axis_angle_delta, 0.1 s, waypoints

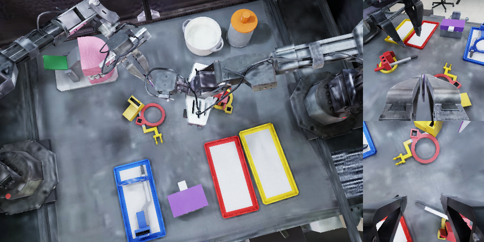R 60 -45 142, 7 31 -95, 94 -35 -4, 46. L 156 42 155, -73 -43 -53, -45 89 -11, 2. Camera -159 20 887, 24 -5 -97, -23 -97 -1

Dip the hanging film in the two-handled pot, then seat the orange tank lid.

right position: 2.7 -2.2 1.0; rotation: 0.74 -0.21 0.64 1.2; gripper: 4.7
left position: 0.0 0.0 0.1; rotation: 0.69 0.71 0.15 0.3; gripper: 0.0
